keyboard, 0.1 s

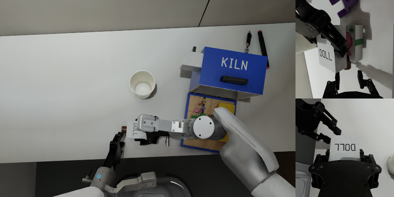R -33 785 47, -76 65 3, 4 0 100, 58. L -101 801 12, 19 70 69, -1 70 -71, 39. Camera 866, -1 98 19, 100 1 0

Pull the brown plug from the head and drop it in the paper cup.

R> x13
